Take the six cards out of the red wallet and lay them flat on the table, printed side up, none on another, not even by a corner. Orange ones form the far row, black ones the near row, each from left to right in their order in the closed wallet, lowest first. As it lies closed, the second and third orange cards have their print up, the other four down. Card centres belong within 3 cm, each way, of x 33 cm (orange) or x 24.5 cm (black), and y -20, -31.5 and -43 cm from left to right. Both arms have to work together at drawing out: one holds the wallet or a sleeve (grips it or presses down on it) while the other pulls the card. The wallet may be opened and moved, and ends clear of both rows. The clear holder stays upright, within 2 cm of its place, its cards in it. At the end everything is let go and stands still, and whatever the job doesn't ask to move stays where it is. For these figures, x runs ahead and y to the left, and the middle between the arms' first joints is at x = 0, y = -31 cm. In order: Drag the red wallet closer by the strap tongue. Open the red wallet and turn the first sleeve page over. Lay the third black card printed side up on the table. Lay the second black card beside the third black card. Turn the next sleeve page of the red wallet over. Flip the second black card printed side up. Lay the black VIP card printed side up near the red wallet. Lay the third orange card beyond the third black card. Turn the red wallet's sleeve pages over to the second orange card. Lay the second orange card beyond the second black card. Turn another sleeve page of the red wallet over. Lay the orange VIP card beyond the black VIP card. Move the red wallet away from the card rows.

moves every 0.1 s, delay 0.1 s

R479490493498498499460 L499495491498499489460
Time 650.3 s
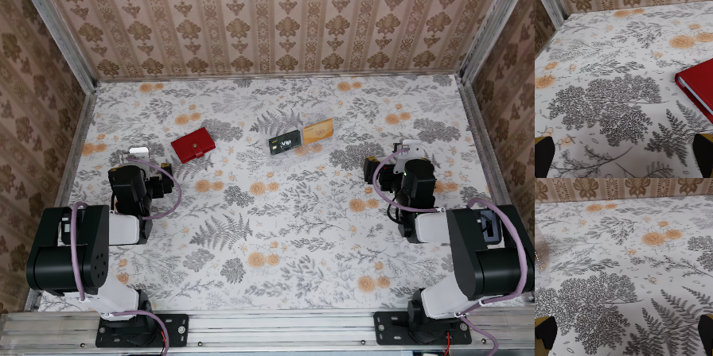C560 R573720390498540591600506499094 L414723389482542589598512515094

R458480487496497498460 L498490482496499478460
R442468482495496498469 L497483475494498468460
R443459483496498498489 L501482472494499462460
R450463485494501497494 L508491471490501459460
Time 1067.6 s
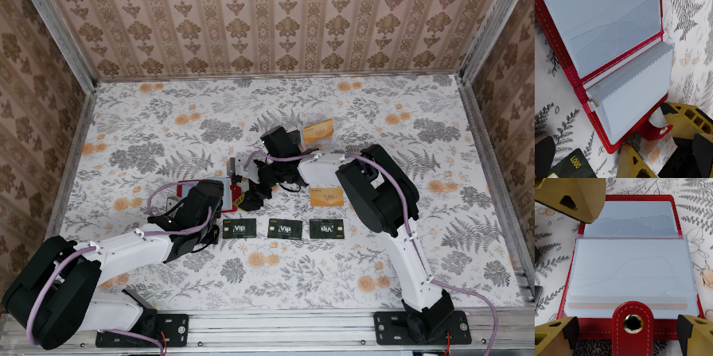C560 R472735376418556492492502600065 L462729363512573567514432572093

L497485518511493499500
L497486518511493499500
L497485518511493499500
L497485518511493499500
L497485518511493499500
L497485519511493499500
L497485518511493499500
L498486517510494499500
L498486516510494498500
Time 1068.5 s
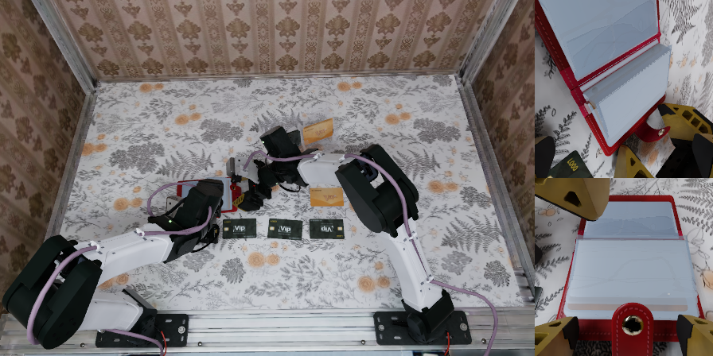C560 R471735376417556492492502600065 L461729364511572568513431571093

L498487516509494498500
L498487516509494498500
L498487515509494499500
L498487515509494499500
L498487515509494499500
L498487515509495499500
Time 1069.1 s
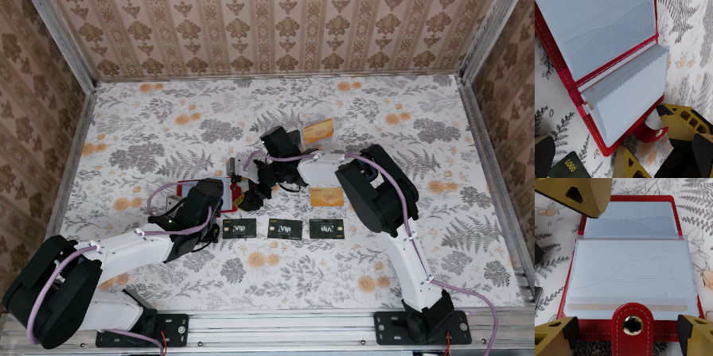C560 R471735376417556492492502600065 L461729364511572569513430571093

L498487515509495498500
L499488514508495498500
L499489513507495498500
L498490512507495499500
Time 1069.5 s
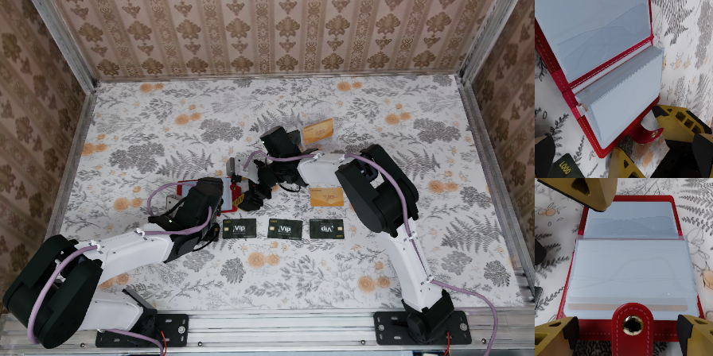C560 R471735376417556492492502600065 L461728365511571570512429570093

L499489512507496499500
L499489512507496499500
L499489512507496498500
L499489512507496498500
L499489512507496498500
L499489512507496498500
L499489511507496498500
L499489511507496498500
L499489511507496498500
R501500501500500500491 L499489514507496499500
R502500502500500500491 L499488517507496499500
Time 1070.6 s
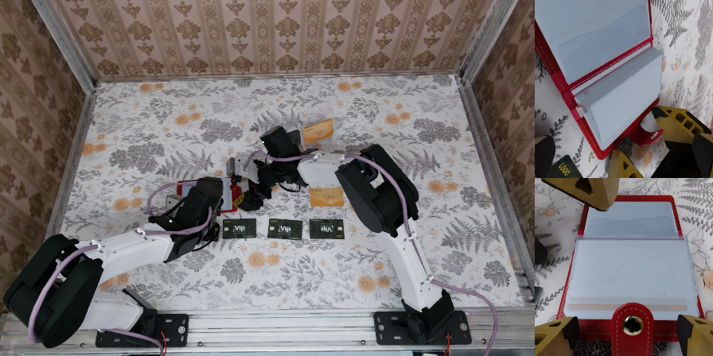C560 R471735376417556492492502600064 L461728365510570571512429569093

R502500502500500500482 L499488518506497499500
R502500502500500500482 L500487519505497498500
R502501501500500500482 L502485519506498498500
R502501501500500500482 L503486518506499498500
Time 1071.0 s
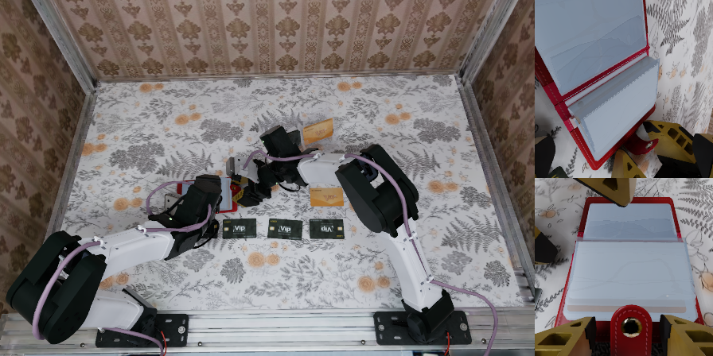C560 R471735376417556492492502600040 L460728367508570571510428569093

R502501501500500500482 L504488515505500499500
R502501501500500500482 L504488514505500499500
R502501501500500499484 L505487513505501499500
R502501501500500499486 L505488511505501499500
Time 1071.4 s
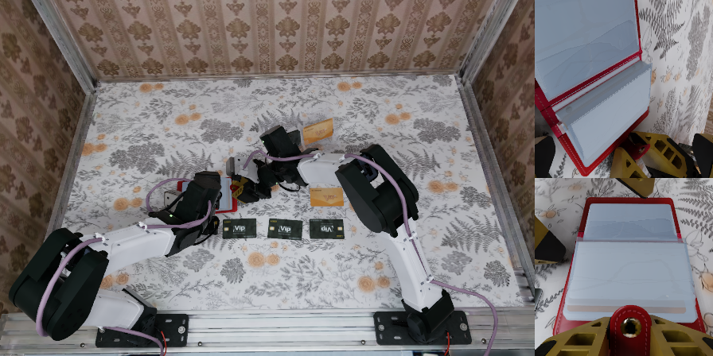C560 R471735376417556492492502600021 L460727369507569572509428569093

R501501500500500499491 L505489510505501499500
R502502500500500499491 L505489510505501499500
R501502500500500499491 L505489510505501499500
R502502501 L505489510505501499500
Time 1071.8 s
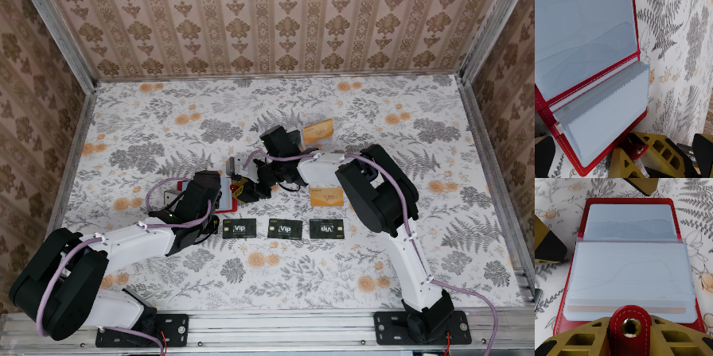C560 R471735376417556492492502600021 L460727369507569572509428569093

R502502500 L505489510505501499500
R502502500 L505489510505501499500
L504490509504501499500
R502501500 L502493506503501500500
R502502500 L501497503
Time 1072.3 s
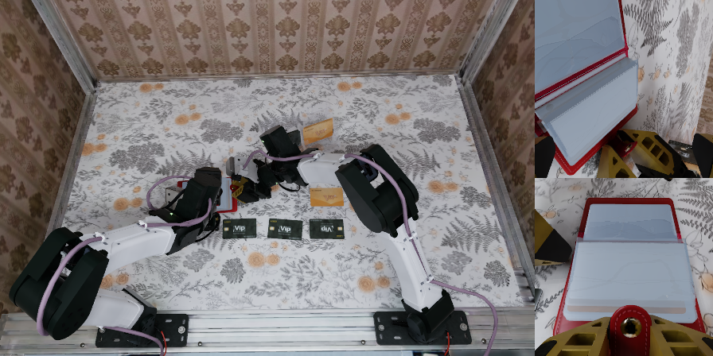C560 R471735376417556492492502600021 L461725371508567574508426566093

R501502500
hold
R501501500
R502501500
R502501500
R502502500
R501501500 L498499499501500501500
L497499497502500501500
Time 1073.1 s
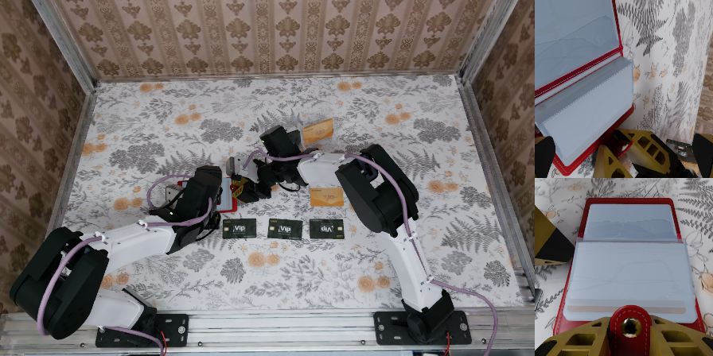C560 R471735376417556492492502600020 L461725372509566574509425566093

L497502495
R501502500 L497505493501500502500
R502501500 L496508492499500502500
L496511492498500503500
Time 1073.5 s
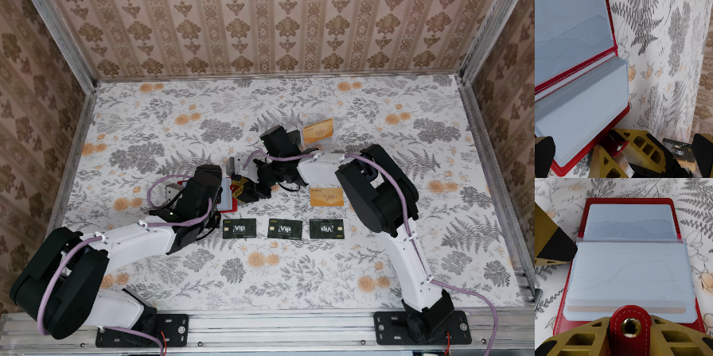C560 R471735376417556492492502600020 L461724372509565576509424564093

R502502500 L496511492498500503500
L496510492498500503500
L496510492498500503500
L496510492498500503500
L496510492498500502500
L497510492498500502500
L496510492498500502500
L496510492497500503500
L496510492497500503500
L496510492497500503500
L496510492497500503500
L496510492497500503500
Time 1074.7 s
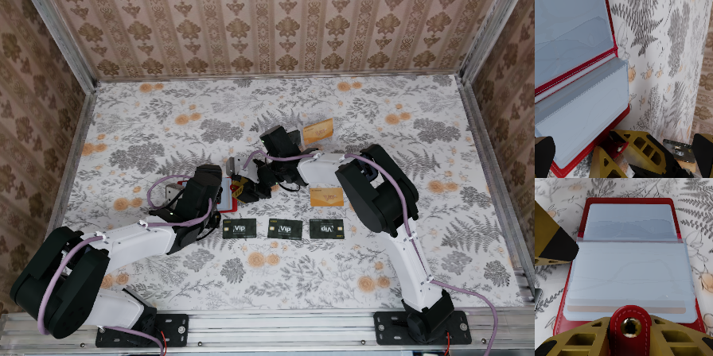C560 R471735376417556492491501600020 L461724372509565576509424564093

L496510492497500502500
L497510492498500502500
L497507494
L497506495
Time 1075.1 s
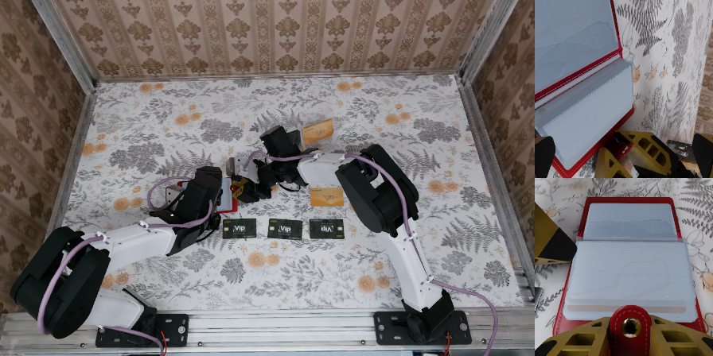C560 R471735376417556492491501600020 L461725371508565575510424565093

L497505497
L497503498
L498503498
L498503498
L498503498
L498503498
L498503498
L498503498
L498502498
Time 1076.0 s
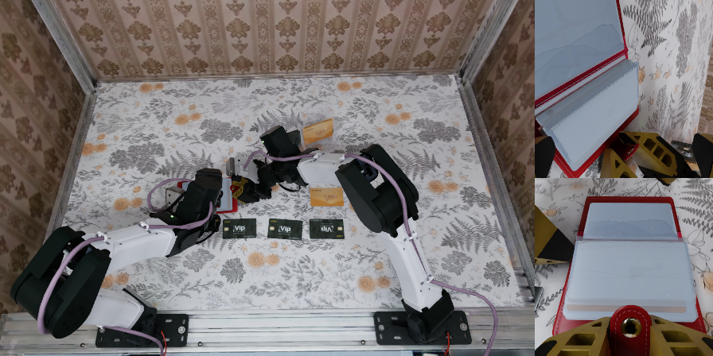C560 R471735376417556492491501600020 L460726371508566575511425565093

hold
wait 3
L501499502
L501499505499499500500
L502499507
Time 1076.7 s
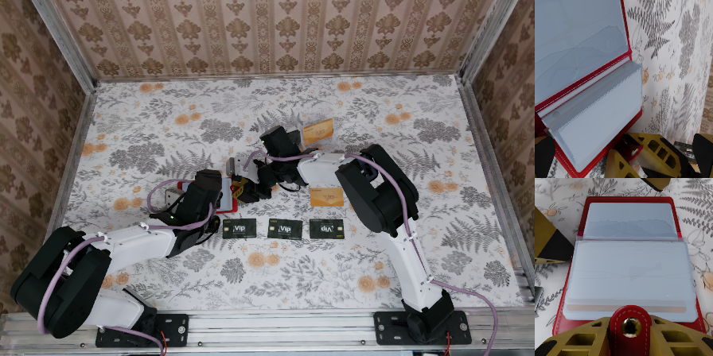C560 R471735376417556492491501600020 L460727370507566574511425566093

L503498510
L504494512
L505491514502498499500
L504490512
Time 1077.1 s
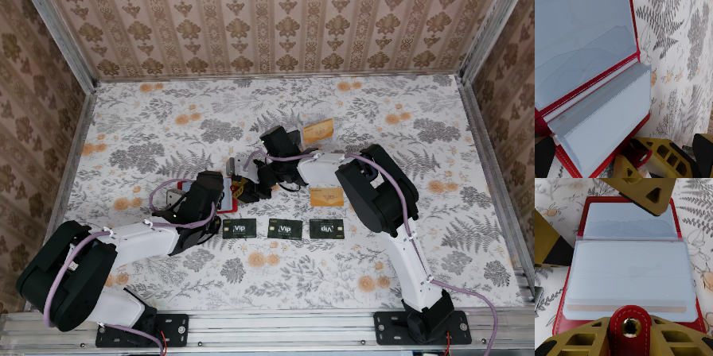C560 R471735376417556492491501600020 L460729371506568573512427567093

L503490511
L503490510
L503490510
L503490510
L503490509502499498500
L503490509502499498500
L503490509502499498500
L503490509502499498500
L503490509502499498500
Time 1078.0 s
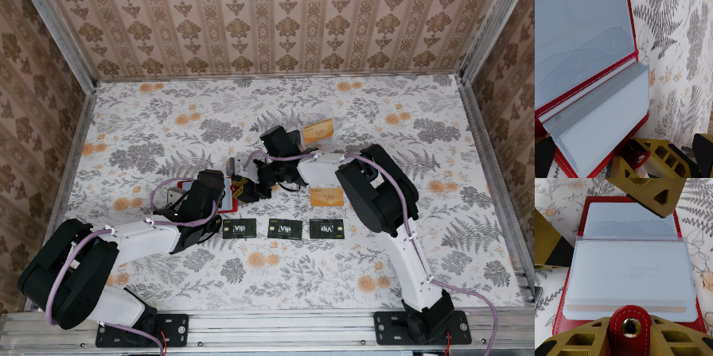C560 R471735376418556492491501600020 L460729371506568573512427568093

L503490509502499498500
L503491509503499498500
L502493507503499498500
L502494505502499498500
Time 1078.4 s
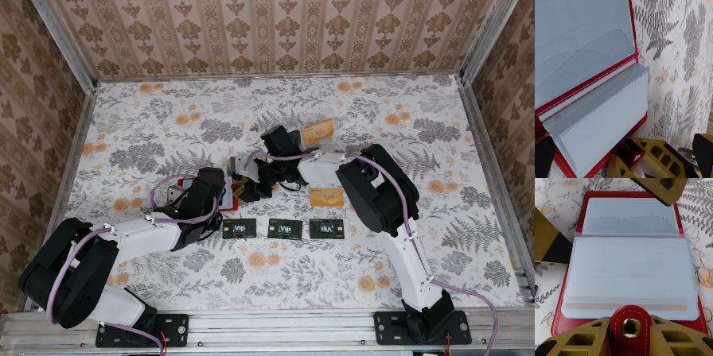C560 R472735377418557493493501600020 L461728372505568573512427568093

L502495504502499498500
R499499498 L501497503
R499499498 L501497503
L501497503
L501497503
L501497503
L501497503
L501497503
L501497503
L501497502
L500497502
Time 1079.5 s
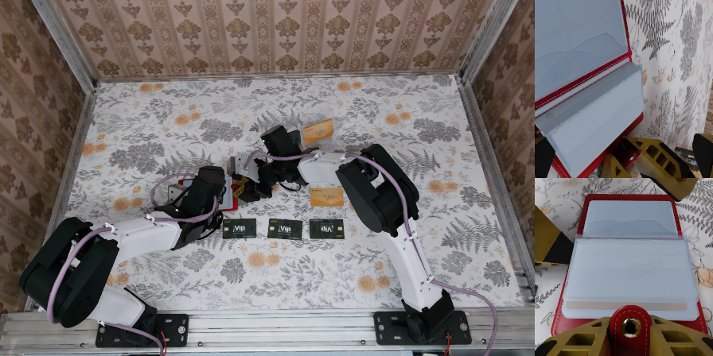C560 R472735377418557493493501600020 L461727373505568573511427567094

L500497502
L501497502
L501497502
L501497502
L501497502
L503496502502501499500
L505496502
L507494503502502498500
L509492503503502498500
L508490504503502498500
R499499498 L507489504504502498500
R498499498 L504487505504501497500
